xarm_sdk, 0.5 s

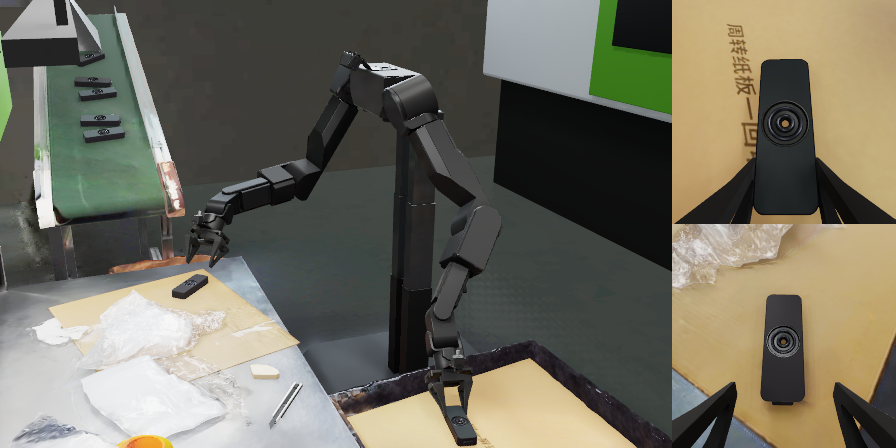R 661 -6 67, 47 52 -71, 75 -67 0, 74. L 201 677 -91, 14 70 -70, 98 -19 0, 44. Base. Camera 897 1883 860, -30 -89 -34, -95 32 0
right.set_servo_cartesian([661.4, -6.2, 66.8, 179.7, -44.8, 48.4])
right.set_gripper_position(626)
left.set_servo_cartesian([200.6, 677.3, -90.5, 179.9, -45.9, 78.9])
left.set_gripper_position(370)
base.move(0.0, 0.0, 0.0)

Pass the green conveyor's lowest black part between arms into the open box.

right.set_servo_cartesian([663.8, -1.2, 37.9, 180.6, -44.5, 46.6])
right.set_gripper_position(641)
left.set_gripper_position(564)
